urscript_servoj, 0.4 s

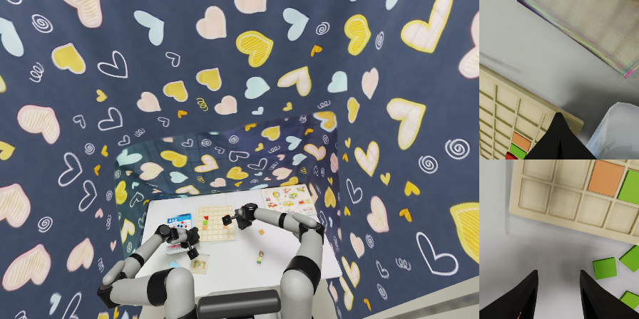R joints -57 26 -75 -87 -3 36 -59, 451 -40 46, -4 11 -99, 98 22 -1, 37. L joints -28 62 -46 -100 -58 -41 -32, 398 198 18, 15 -36 -92, -28 88 -39, 0. Camera -87 -1 1164, 67 -4 -74, -8 -100 -1
servoj([-0.9952, 0.4604, -1.3112, -1.5199, -0.0475, 0.6349, -1.0213]) # right
rq_move(150) # right
servoj([-0.4933, 1.0817, -0.8078, -1.7451, -1.0126, -0.7215, -0.5610]) # left
rq_move(255) # left

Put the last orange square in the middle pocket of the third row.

servoj([-1.0002, 0.6652, -1.3248, -1.5697, -0.0537, 0.3519, -1.0239]) # right
rq_move(145) # right
servoj([-0.4911, 1.0827, -0.8124, -1.7452, -1.0121, -0.7199, -0.5680]) # left
